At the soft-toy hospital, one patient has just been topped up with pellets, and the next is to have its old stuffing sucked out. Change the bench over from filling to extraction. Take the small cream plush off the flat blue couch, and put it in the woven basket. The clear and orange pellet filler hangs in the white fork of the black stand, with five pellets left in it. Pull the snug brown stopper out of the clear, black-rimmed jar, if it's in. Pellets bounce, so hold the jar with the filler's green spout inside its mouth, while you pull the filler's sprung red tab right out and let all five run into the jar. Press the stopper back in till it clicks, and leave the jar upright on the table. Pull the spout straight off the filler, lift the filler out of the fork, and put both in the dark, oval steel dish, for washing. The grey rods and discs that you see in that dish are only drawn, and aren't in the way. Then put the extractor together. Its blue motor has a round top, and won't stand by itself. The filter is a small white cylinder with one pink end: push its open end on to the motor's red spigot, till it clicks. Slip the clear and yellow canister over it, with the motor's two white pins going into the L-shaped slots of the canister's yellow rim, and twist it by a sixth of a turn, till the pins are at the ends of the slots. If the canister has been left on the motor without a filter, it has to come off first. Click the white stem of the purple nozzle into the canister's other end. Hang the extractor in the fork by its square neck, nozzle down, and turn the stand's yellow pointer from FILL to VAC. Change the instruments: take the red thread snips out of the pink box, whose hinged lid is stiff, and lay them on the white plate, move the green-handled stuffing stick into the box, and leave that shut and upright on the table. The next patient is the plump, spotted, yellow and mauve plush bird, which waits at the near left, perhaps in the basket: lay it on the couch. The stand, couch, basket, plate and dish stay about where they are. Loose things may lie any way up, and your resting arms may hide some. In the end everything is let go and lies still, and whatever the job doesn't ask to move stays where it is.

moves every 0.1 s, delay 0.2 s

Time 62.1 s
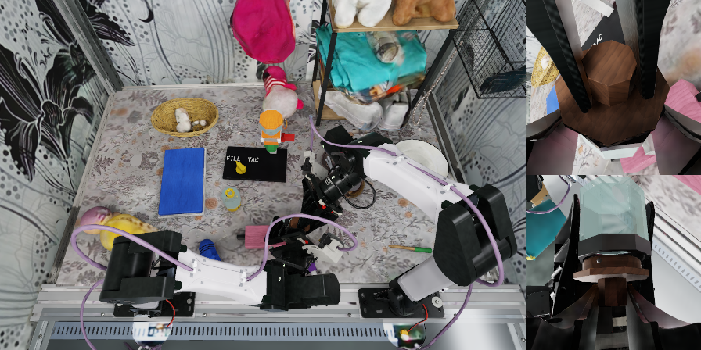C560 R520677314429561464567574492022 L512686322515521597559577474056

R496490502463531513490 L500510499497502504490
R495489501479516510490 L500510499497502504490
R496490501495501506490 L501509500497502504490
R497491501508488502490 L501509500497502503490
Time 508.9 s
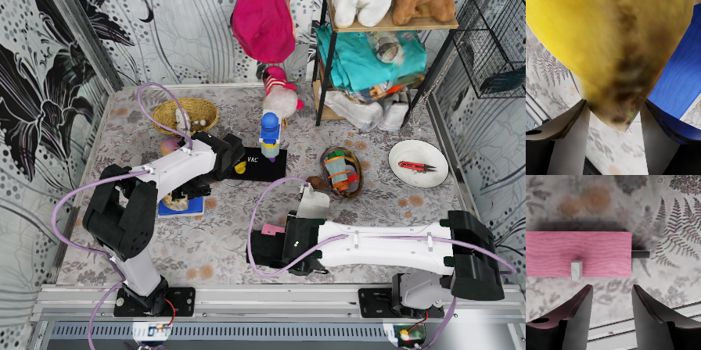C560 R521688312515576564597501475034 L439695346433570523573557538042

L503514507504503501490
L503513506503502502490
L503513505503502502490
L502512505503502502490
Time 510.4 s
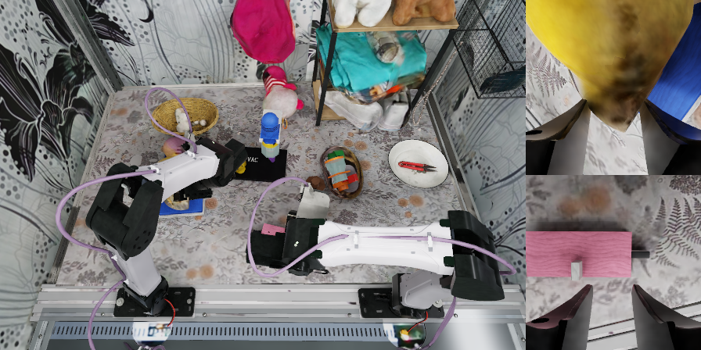C560 R521688312515576564597501475034 L439698348431567527572558538041

L504506501
L504506501
L503506500
L503506500
L503506500
L503506500
L503506500
L503505500
L503505500
L504505500
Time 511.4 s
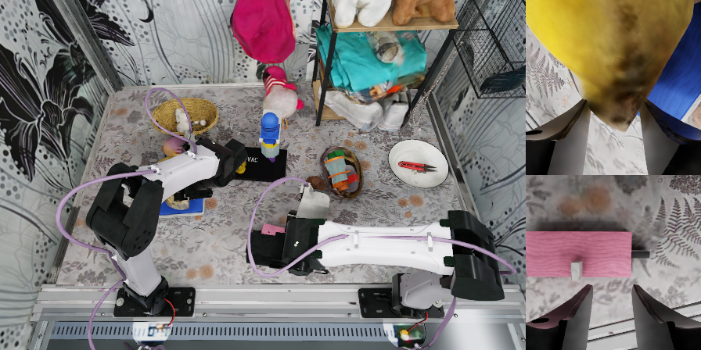C560 R521688312515576564597501475034 L439698348431567528572558538041

L504505500
L503504500
L503505500
L503505500
L503504500
L503503500499500498526
L502502500500500499526
L501502500500500499525
L501501498
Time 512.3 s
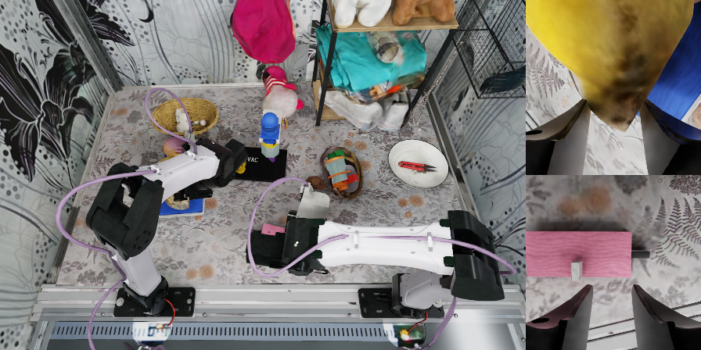C560 R521688312515576564597501475034 L439699349431567528572557539064

L500500498
L500500498
L507488495
L513477492
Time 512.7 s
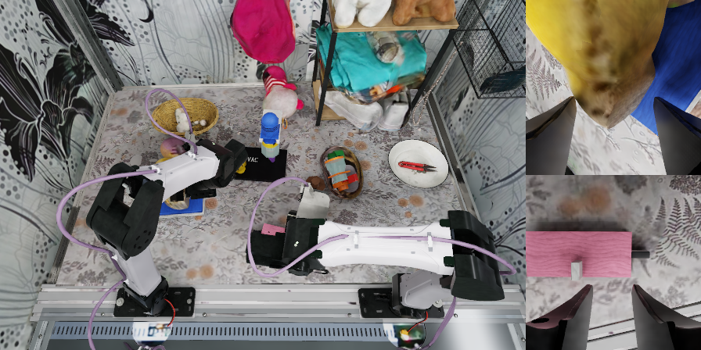C560 R521688312515576564597501475034 L440699349432567529572557539066

L519466489
L522456491
L518450491
L513447488498497499500
L508450487497496499500
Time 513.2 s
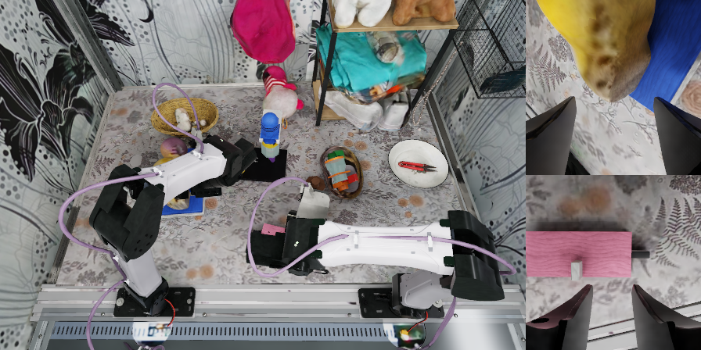C560 R521688312515576564597501475034 L446691348432566531573557537066

L506453486497497499500
L502467487497497499500
L500478487497498499500
L499486489497498499500
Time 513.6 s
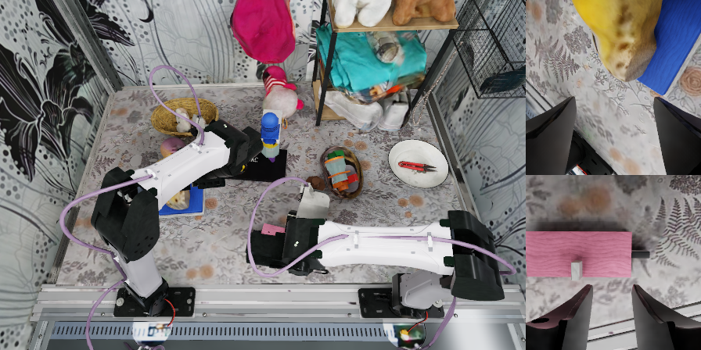C560 R521688312515576564597501475034 L448680347432566531573557538066

L501489492498498498500
L502489494499498497500
L503490495500498497500
L503490495500498497500
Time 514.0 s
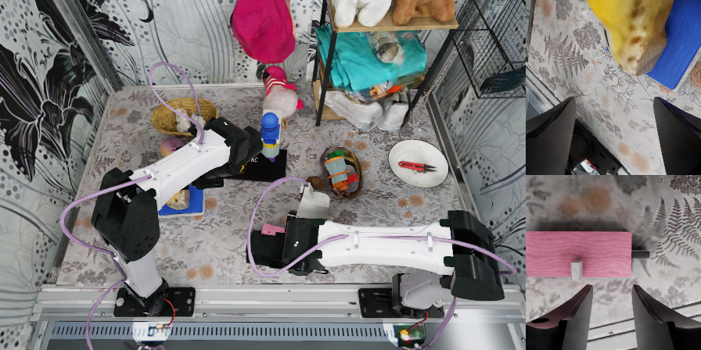C560 R521688312515576564597501475034 L448678346430566529571559537066

L503490495500498497500
L503490495500498497500
L503490495500499497500
L503490496499499497500
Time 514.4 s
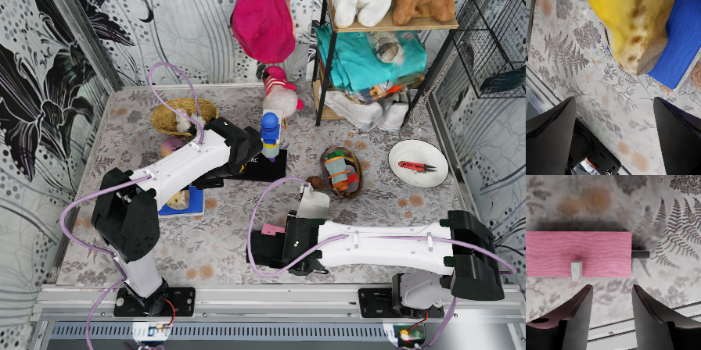C560 R521688312515576564597501475034 L448678346430566529571559538066

L503490496499499497500
L503490496499499497500
L503490496499499497500
L503490496500499497500
L502491496
L501493496
L501494496
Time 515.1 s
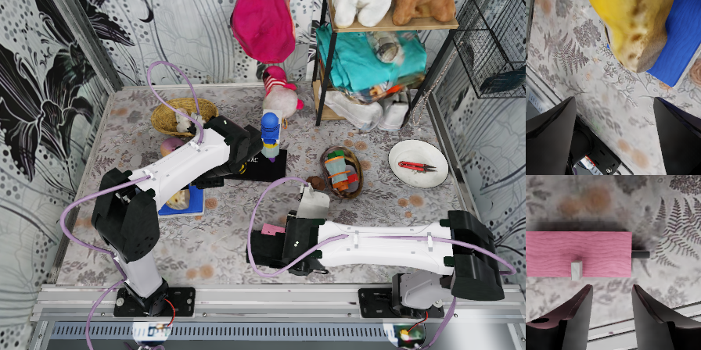C560 R521688312515576564597501475034 L448677345431567528572558538066

L501494497
L501495498
L501495498
L501495498
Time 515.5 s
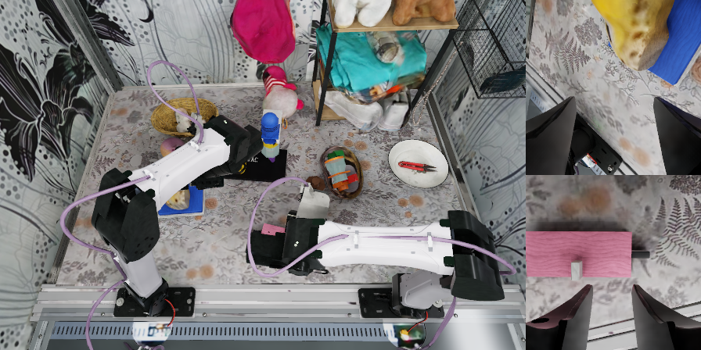C560 R521688312515576564597501475034 L448677345431567527572559537066

L501495498
L501495498
L501495498
L501495499
L501495499
L501495500
L500496500
L500497500
L500498500
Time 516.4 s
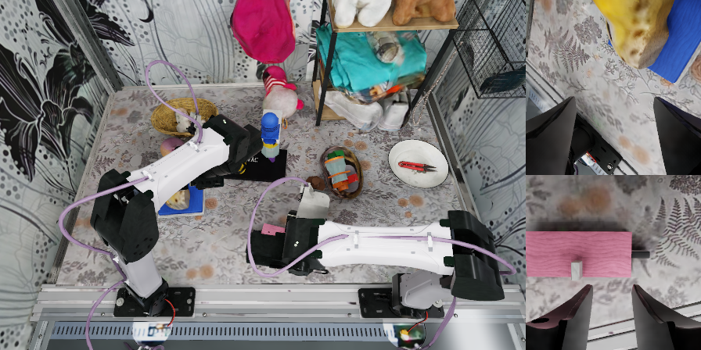C560 R521688312515576564597501475034 L448676345431567527572558538066

L500498500
L500498500
L500498500
L500498500
L500498500
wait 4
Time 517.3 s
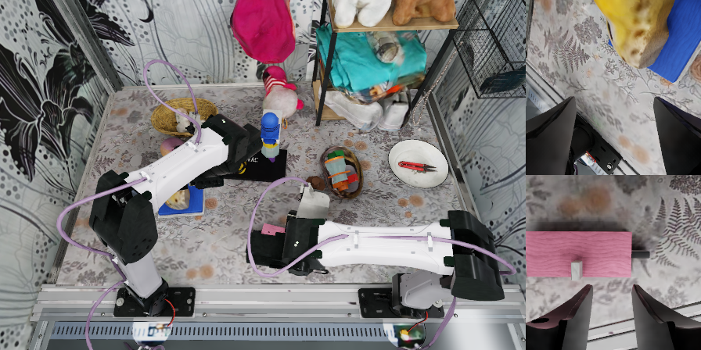C560 R521688312515576564597501475034 L448676345432568528572557538066

hold
hold
hold
hold
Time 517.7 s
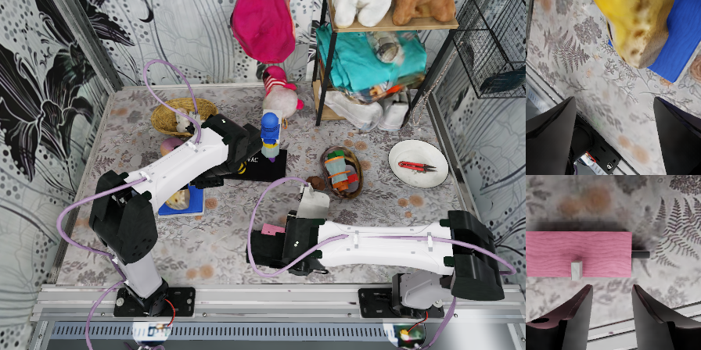C560 R521688312515576564597501475034 L448676345432568528572557539066

hold
hold
hold
hold
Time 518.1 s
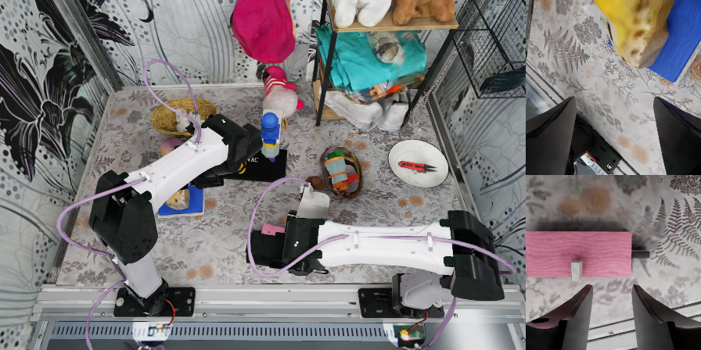C560 R521688312515576564597501475034 L448676345432568528572557539066

hold
hold
hold
hold
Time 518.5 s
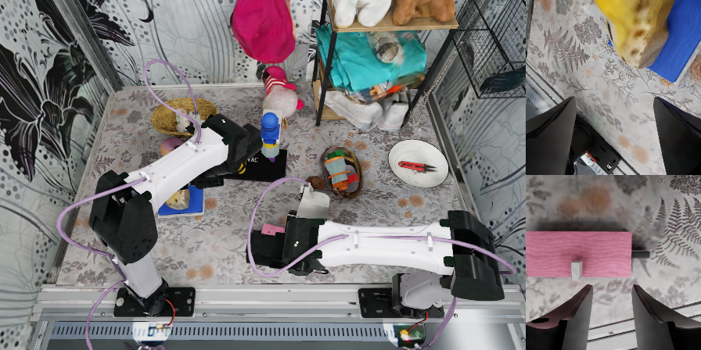C560 R521688312515576564597501475034 L448676345432568528572557539066

done
